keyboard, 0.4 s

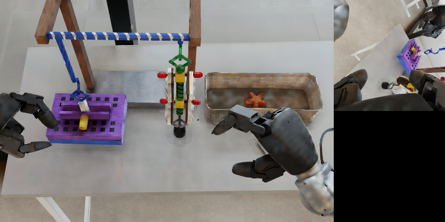R 82 519 270, -82 56 6, -46 -72 52, 61, tips -25 62 126, -23 133 118, -53 60 57. L -220 557 323, 68 73 0, 11 -10 99, 25, tips 2 65 127, 2 98 131, 42 40 58. Camera 702, -2 83 55, 100 2 0

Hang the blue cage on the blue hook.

R> z6 L> a2 f9 s6 e1 z7
